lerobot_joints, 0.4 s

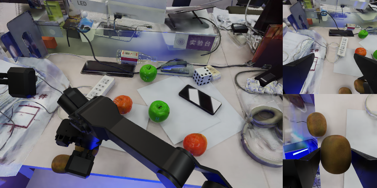R joints 55 135 124 -58 -10 -28, 284 152 74, 5 37 -93, 100 -9 2, 50. L joints -1 71 77 -45 0 -1, 358 302 289, 78 -1 -63, -1 -100 1, 86. Camera 67 -37 600, 65 6 -75, 10 -100 0
{"right_j1.pos": 55.4, "right_j2.pos": 135.4, "right_j3.pos": 123.6, "right_j4.pos": -58.4, "right_j5.pos": -9.8, "right_j6.pos": -28.3, "right_grip.pos": 59, "left_j1.pos": -0.8, "left_j2.pos": 71.3, "left_j3.pos": 77.4, "left_j4.pos": -45.3, "left_j5.pos": -0.2, "left_j6.pos": -0.7, "left_grip.pos": 100}

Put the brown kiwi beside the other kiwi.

{"right_j1.pos": 55.3, "right_j2.pos": 136.7, "right_j3.pos": 114.5, "right_j4.pos": -48.3, "right_j5.pos": -10.2, "right_j6.pos": -28.2, "right_grip.pos": 10, "left_j1.pos": -0.8, "left_j2.pos": 71.3, "left_j3.pos": 77.4, "left_j4.pos": -45.3, "left_j5.pos": -0.2, "left_j6.pos": -0.7, "left_grip.pos": 100}
